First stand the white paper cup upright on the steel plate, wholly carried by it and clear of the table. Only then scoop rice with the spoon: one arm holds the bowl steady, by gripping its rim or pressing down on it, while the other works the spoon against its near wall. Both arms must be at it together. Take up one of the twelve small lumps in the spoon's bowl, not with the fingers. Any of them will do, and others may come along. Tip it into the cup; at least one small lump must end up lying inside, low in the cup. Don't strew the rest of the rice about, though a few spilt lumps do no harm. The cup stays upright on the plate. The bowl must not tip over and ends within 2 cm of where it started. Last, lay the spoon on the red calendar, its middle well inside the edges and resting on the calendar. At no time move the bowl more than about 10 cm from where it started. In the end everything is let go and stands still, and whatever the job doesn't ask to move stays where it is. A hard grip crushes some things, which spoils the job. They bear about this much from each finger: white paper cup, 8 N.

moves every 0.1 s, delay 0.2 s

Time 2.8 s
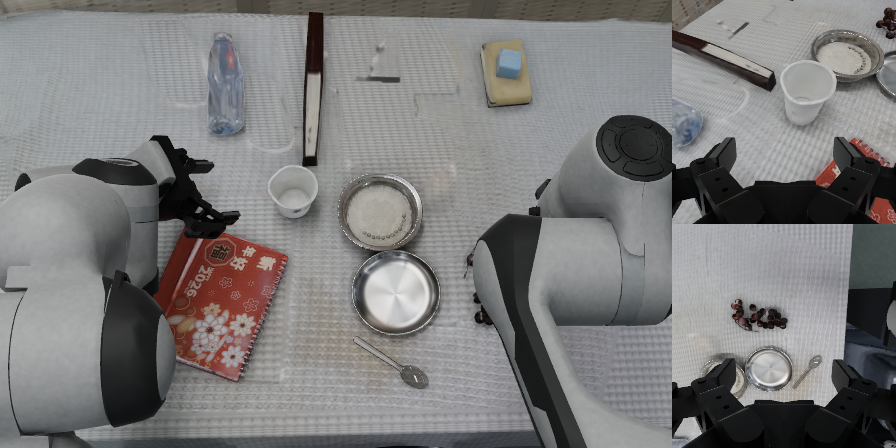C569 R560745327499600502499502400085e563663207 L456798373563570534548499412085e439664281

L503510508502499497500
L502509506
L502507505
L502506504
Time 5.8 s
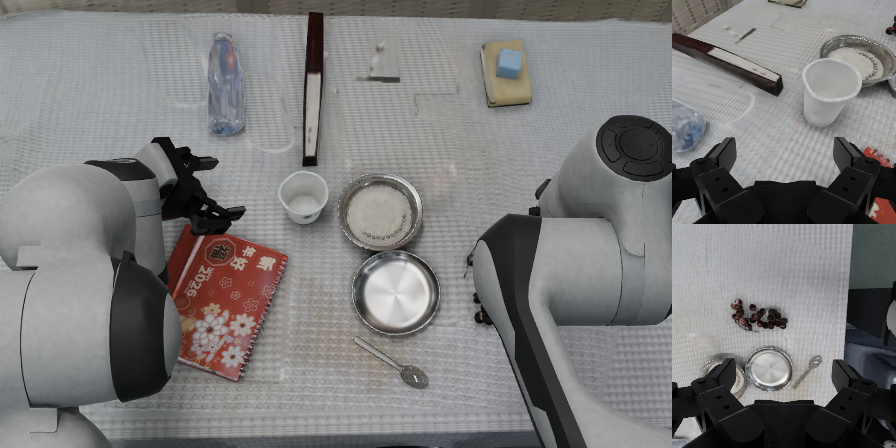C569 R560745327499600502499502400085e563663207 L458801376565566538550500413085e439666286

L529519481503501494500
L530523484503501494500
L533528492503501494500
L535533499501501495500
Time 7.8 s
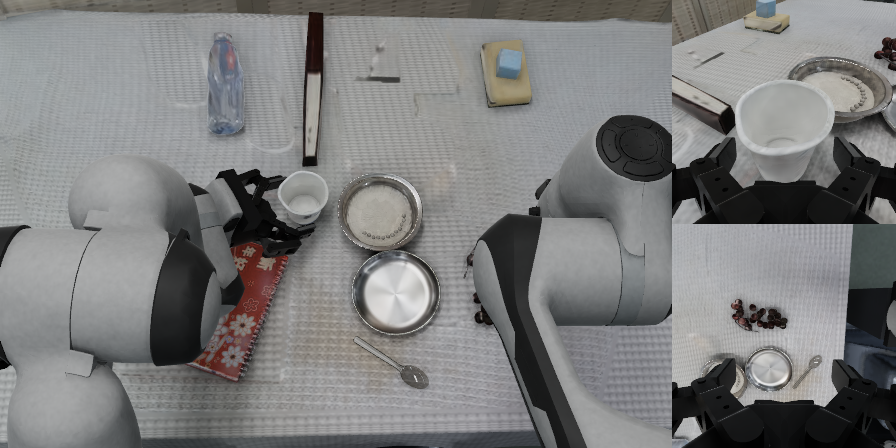C569 R560745327499600502499502400085e563663207 L485813374575552542550499413085e446675297

L503517503
L503516503
L503515503
L503515503
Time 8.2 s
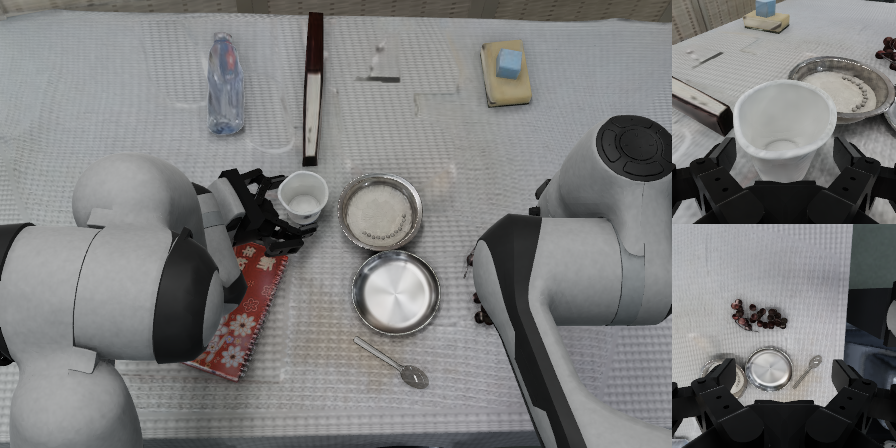C569 R560745327499600502499502400085e563663207 L486814374575551542550499413085e447676298

L503514502
L502511502
L501507501
L499502501
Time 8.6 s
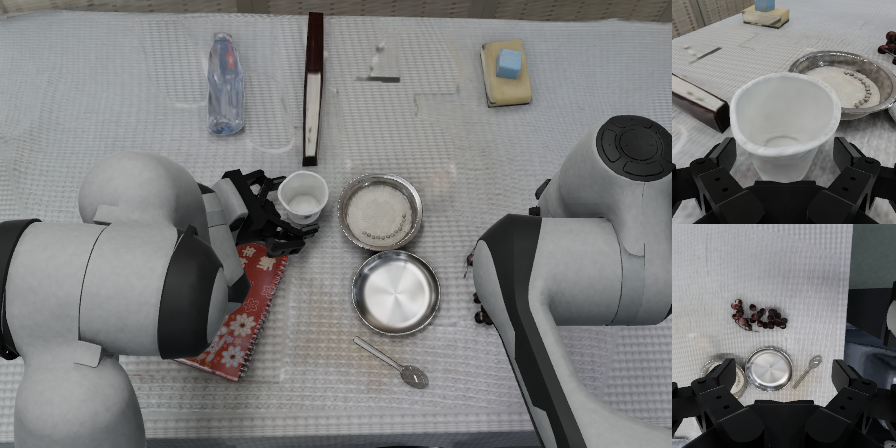C569 R560745327499600502499502400085e563663207 L486817375574553542549499413085e447677300

L499498501
L498496500
L499496499
L499496499
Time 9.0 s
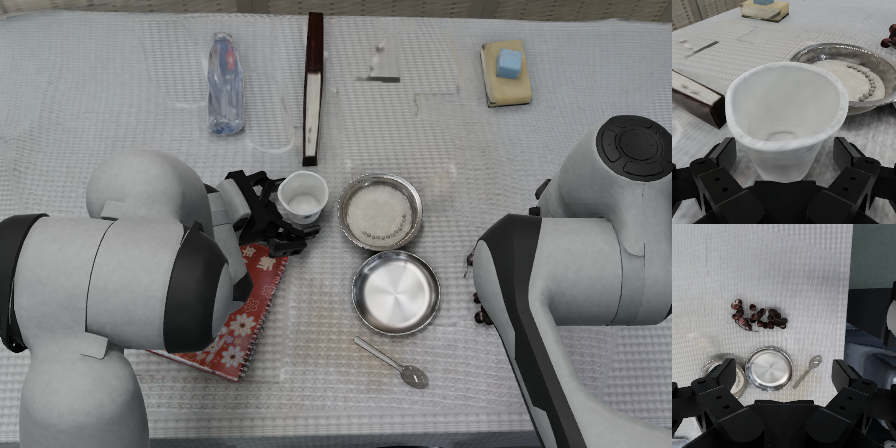C569 R560745327499600502499502400085e563663207 L487819375574553541549499413085e448679301

L499496499
L499496499
L499496499
L499496499
L499496499
L499496499
L499497498
L498498498
L498499497
L499500497
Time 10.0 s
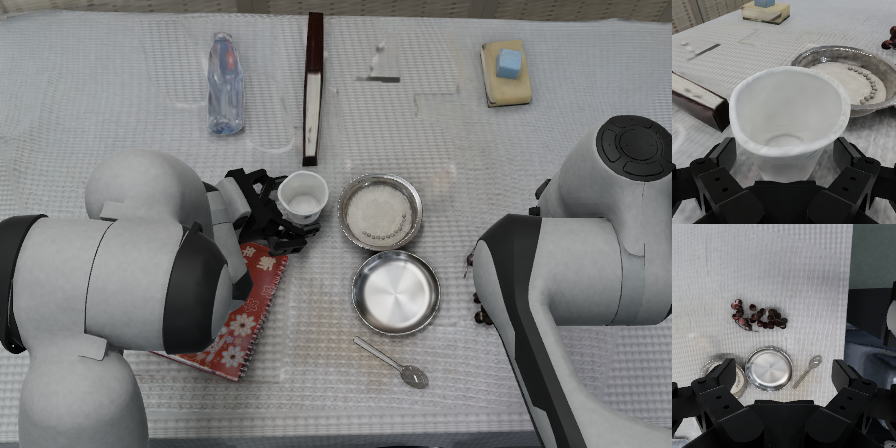C569 R560745327499600502499502400085e563663207 L487818376574553541549500413085e448679301

L499500498
hold
hold
hold
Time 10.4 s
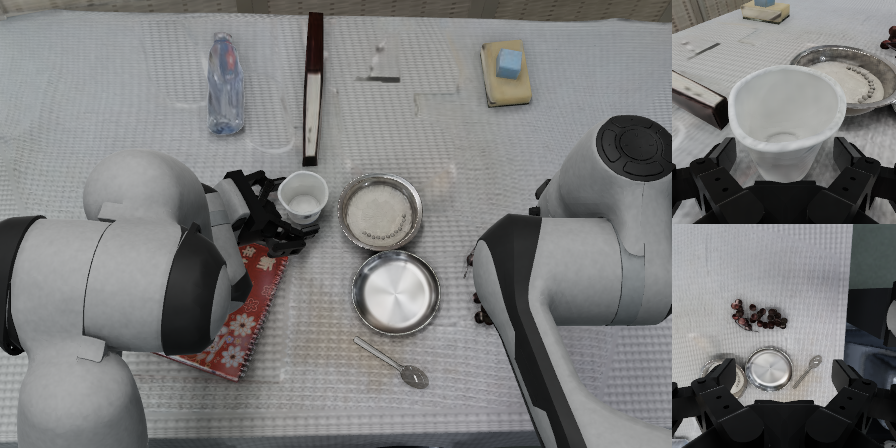C569 R560745327499600502499502400085e563663207 L486818375574553541549499413085e448678300

hold
L500500500500500500491
L500500501500500500491
L500500501500500500478
L501500501500500500487
L501500501500500500487
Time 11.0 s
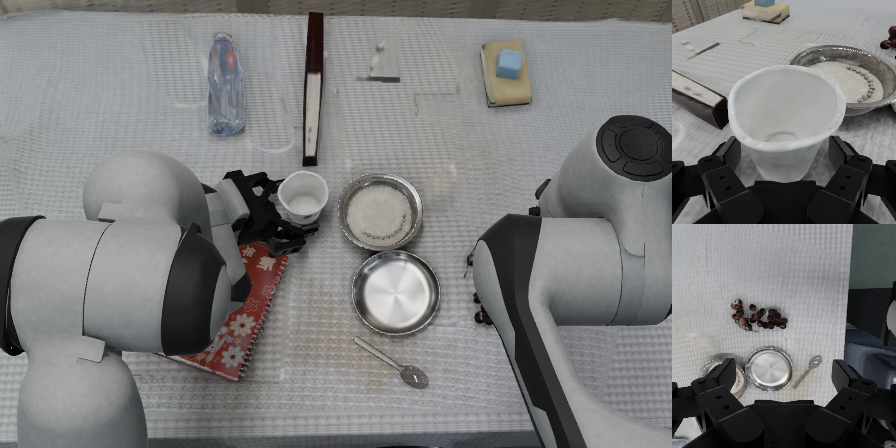C569 R560745327499600502499502400085e563663207 L486818375574553542549499413076e448678300

hold
L501497501
L501494501
L501488501
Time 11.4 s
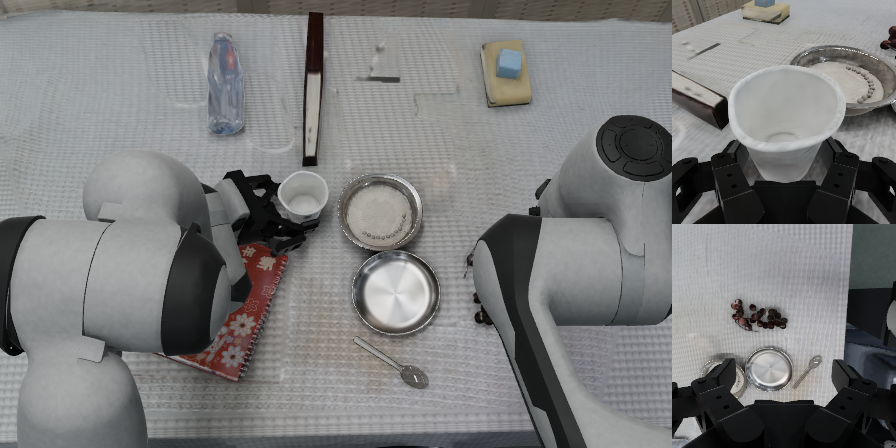C569 R560745327499600502499502400085e563663207 L486818375574553542549500413063e447678300

L501482500
L501476498
L501472494
L502469487
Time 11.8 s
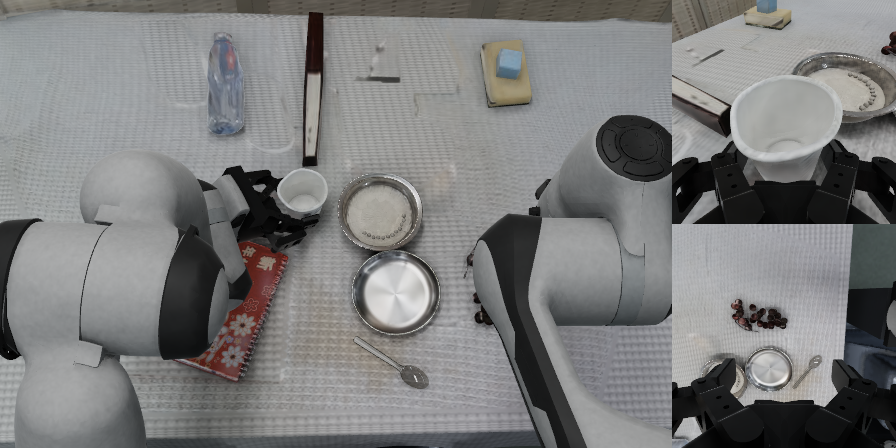C569 R560745327499600502499502400085e563663207 L486815377574552543550501413063e447677299

L503468479498502500500
L506471467497503501500
L508475457497503501500
L513481449497503501500
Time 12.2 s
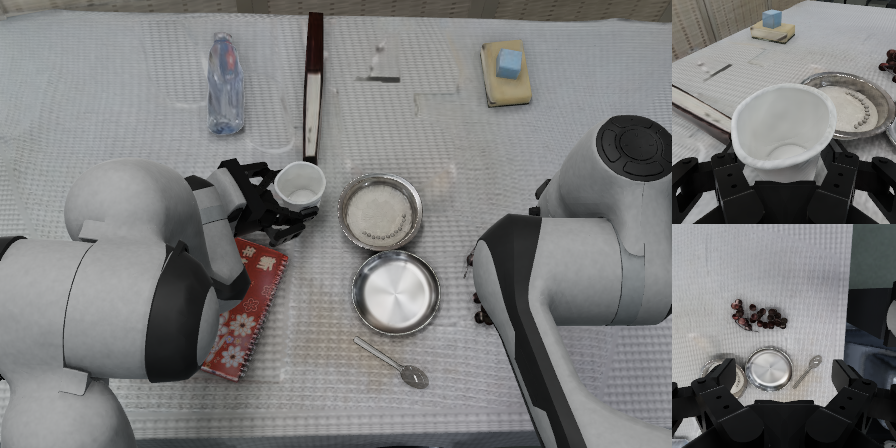C569 R560745327499600502499502400085e563663207 L486806376573551545552501414063e446671292

L517486445498503501500
L516490455
L519494459
L522496461
